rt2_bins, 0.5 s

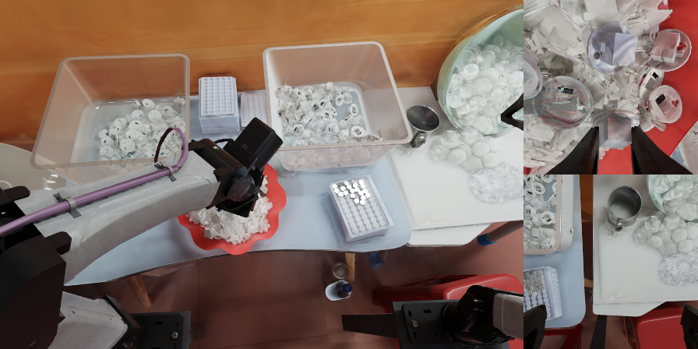R 274 -353 314, 47 0 -88, 2 -100 1, 90. L 266 86 76, 29 -14 -95, 88 -34 32, 21. Camera 23 78 652, 44 -4 -90, -4 -100 2

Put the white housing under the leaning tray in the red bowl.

0 128 128 128 128 128 128 0 128 128 129 128 128 127 210
